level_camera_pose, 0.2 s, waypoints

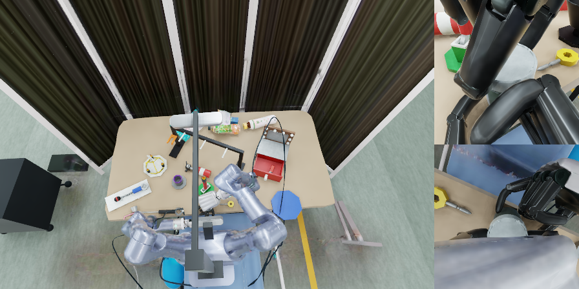R -64 1266 329, 0 100 -1, -88 0 -48, 52, tips -13 86 137, -25 125 153, -27 73 96, -43 81 86, -57 79 69. L -70 1307 322, 40 46 79, 89 0 -45, 49, tips 23 81 131, 44 119 146, 37 72 85, 53 78 76, 67 77 62. Camera 1331, -1 88 48, 100 1 0
R484816332500600499412500452052t500500500i500500500m500500500r500500500l500500500 L483827331540546579589500455049t500500500i500500500m500500500r500500500l500500500

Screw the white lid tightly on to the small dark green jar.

R484817332500600500412500452003t500499501 L483827331540546579589500455000
